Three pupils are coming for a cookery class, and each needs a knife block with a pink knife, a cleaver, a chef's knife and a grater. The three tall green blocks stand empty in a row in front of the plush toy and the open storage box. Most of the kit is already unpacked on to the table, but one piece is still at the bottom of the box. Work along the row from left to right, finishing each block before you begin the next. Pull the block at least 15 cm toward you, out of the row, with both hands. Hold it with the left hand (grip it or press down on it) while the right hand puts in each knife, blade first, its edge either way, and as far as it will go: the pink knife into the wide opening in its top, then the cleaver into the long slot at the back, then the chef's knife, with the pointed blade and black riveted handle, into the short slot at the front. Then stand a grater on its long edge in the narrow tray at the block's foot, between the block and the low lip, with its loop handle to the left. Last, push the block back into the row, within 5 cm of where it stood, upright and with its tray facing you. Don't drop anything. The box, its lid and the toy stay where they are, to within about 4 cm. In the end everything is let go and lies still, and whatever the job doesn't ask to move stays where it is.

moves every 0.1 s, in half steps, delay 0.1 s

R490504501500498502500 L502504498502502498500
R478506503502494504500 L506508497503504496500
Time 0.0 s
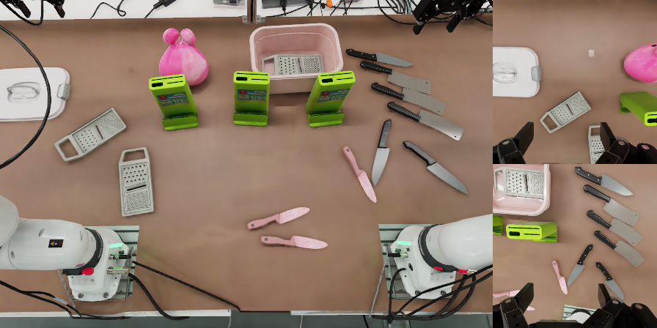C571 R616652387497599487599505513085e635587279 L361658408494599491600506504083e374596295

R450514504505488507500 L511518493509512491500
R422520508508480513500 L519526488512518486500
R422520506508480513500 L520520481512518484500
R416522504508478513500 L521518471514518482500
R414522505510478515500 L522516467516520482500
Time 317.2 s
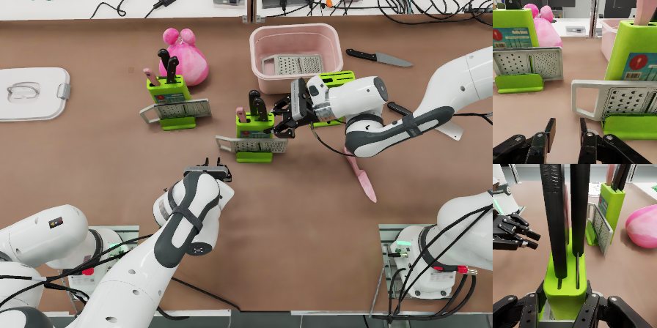C571 R512716358419559501502500600049e656628331 L470734331500554584600501499032e422621209

R481486557499500510490
R481486557499500508490
R481486557499500508490
R481486557499500508490
R481486555497500508490
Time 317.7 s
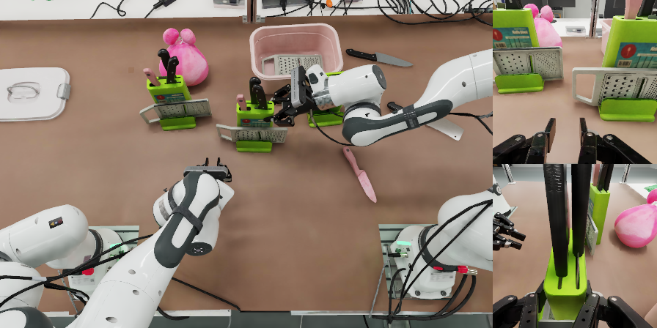C571 R512716369419559503503499600049e662637334 L470734331500554584600501499032e422621209

R480486553497498508490
R480486553497498508490
R478486551497498508490
R478486551497498508490
R478486549497498508490
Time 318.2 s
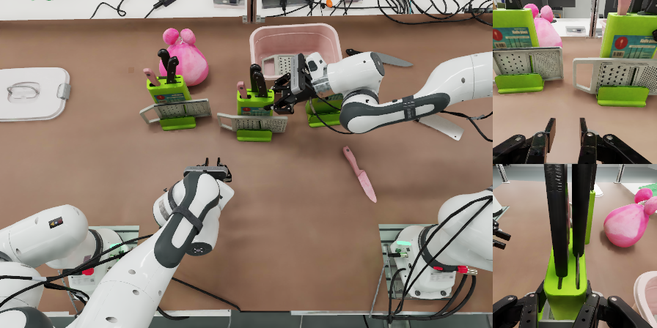C571 R513716381420559504504499600049e665646336 L470734331500554584600501499032e422621209

R478486547497498508490
R477486543497498508490
R475488539497498508490
R473488526497496510490
R472488520497496508490
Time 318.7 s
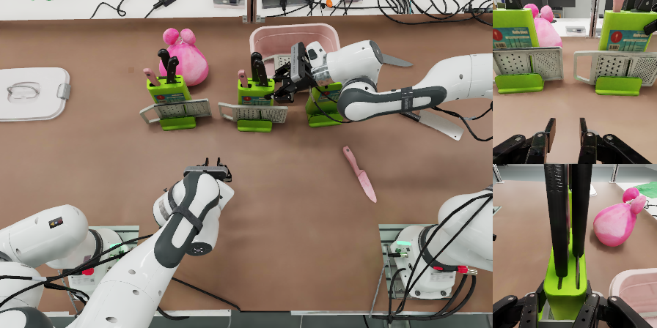C571 R513716390419559504505499600049e665651337 L470734331500554584600501499032e422621209

R470488516497496508490e483524510
R471488508497496508490
R469488508497496508490
R468488506497496508490
R468488504497496508490
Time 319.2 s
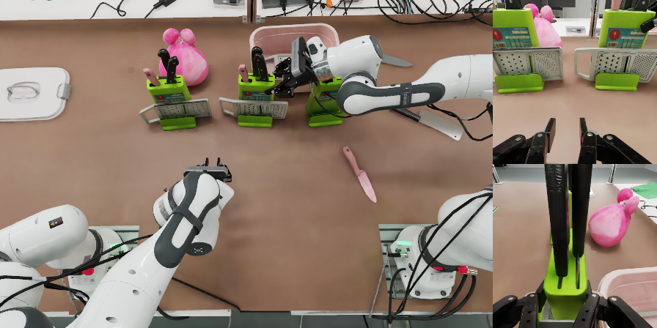C571 R514716393419559505505499600049e665654338 L470734331500554584600501499032e422621209

R468488502497496508490
R468494498497496508490
R467500494497496508490
R468504490497494508490
R468504490497494506490
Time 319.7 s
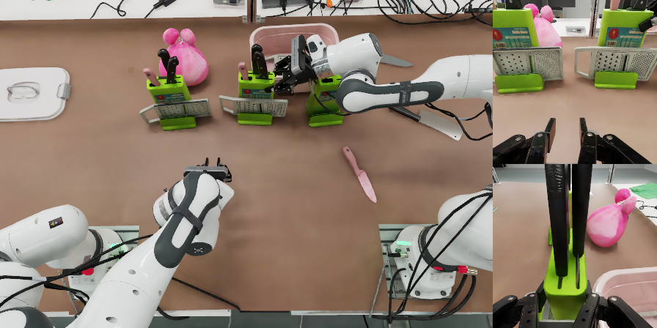C571 R513716394419558505505499600049e665655338 L470734331500554584600501499032e422621209

R468504488497496506490
R470504488497496506490
R470504488497496506490
R470504488497496506490
R470504488497496506490
R472504487497496506490
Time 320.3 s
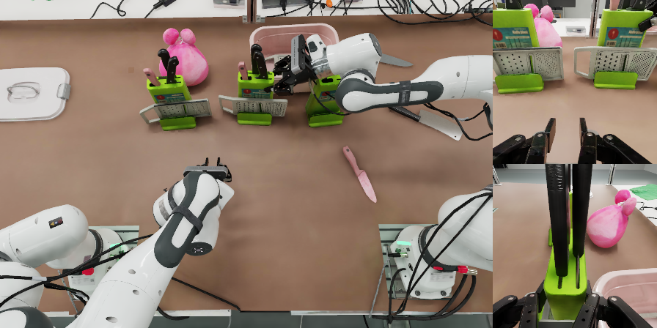C571 R512716395418557504504499600049e664656339 L470734331500554584600501499032e422621209

R476504487497498504490
R482504488
R489504489
R495504493
R500504496
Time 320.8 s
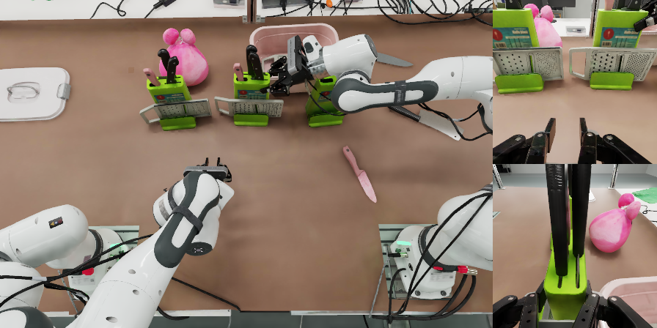C571 R509716393417556503503500600049e663657339 L470734331500554584600501499032e422621209

R504504498
R504504498
R504504498
R504504498500500498527 L508494503498502502540
R504504498500500498527 L517486508495504505540
